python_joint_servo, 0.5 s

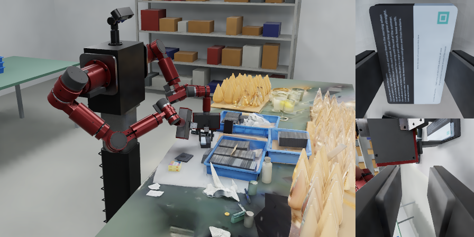R joints 138 -102 41 68 72 -58 -135, 376 54 165, -4 90 -43, 2 -43 -90, 22. L joints -120 -98 145 -80 -21 104 12, 424 204 41, 0 0 -100, -94 -34 0, 53. Camera 945 -1676 869, -32 88 -34, 94 34 0
right.servo_j([2.416, -1.775, 0.717, 1.184, 1.260, -1.009, -2.362])
right.gripper.move(0.022)
left.servo_j([-2.102, -1.705, 2.534, -1.404, -0.364, 1.810, 0.216])
left.gripper.move(0.053)

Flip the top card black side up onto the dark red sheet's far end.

right.gripper.move(0.020)
left.servo_j([-2.120, -1.703, 2.500, -1.594, -0.434, 1.920, 0.219])
left.gripper.move(0.049)
